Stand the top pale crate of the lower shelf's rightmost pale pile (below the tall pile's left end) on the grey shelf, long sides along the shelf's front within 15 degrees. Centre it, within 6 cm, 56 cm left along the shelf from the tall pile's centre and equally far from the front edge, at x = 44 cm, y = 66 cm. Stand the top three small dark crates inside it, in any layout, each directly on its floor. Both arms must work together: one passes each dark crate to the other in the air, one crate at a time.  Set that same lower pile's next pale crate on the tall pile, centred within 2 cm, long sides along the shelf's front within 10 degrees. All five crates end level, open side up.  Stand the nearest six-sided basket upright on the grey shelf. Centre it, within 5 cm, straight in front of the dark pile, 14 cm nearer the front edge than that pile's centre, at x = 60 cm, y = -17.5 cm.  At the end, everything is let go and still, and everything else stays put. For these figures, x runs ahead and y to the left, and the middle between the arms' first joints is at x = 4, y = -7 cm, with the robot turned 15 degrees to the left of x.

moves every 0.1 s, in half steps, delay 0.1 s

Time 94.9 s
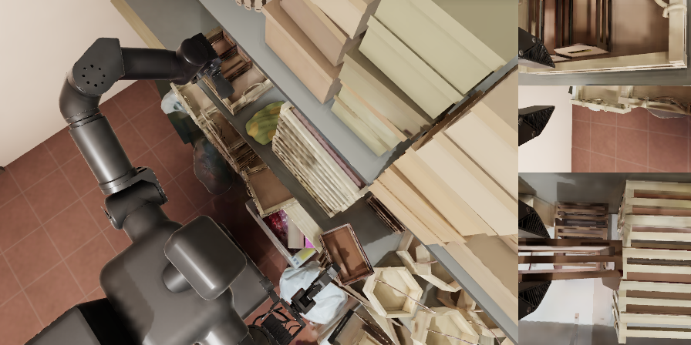C574 R560742246574501568497400505048e509712128 L447749417473590534422501437045e405650348

R482510491e502484497
R492504497e502490497
hold
hold
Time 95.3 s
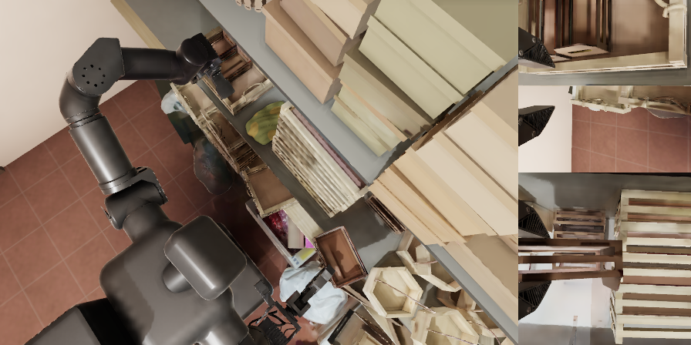C574 R557743245573502568498400505048e509711127 L447749417473590534422501437045e405650348

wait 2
R498506503500498500490e504498501
R490522513500494500490e493514502
R480548530500490500490e474538508
R471568548499488502490e460566517
R460582573500484503490e456586529
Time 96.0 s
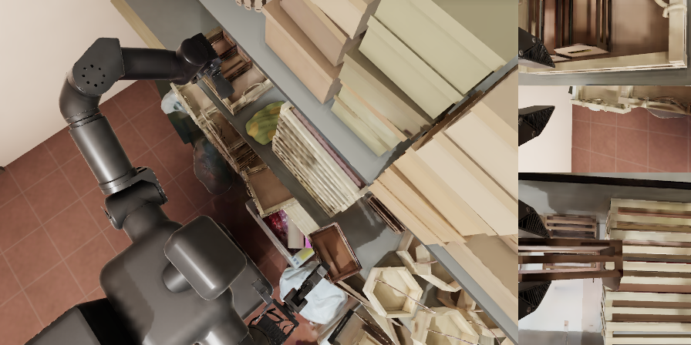C574 R553750249569503572498400506048e506715128 L447749417473590534422501437045e405650348

R444584601504478505490e458600546
R429582624504472505490e466608562
R416570642505468504490e478606576
R408556646506466502490e490598583
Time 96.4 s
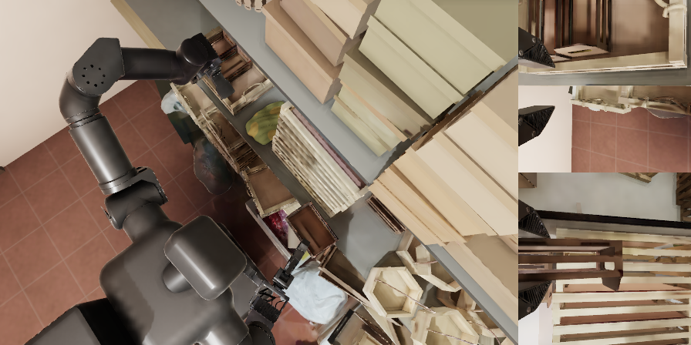C574 R540767270555505583501400505048e499733137 L447749417473590534422501437045e405650348

R408536636506466502490e499580582
R423520609504472501490e504560568
R453508569504484501490e503536545
R482502531503494500490e502516521
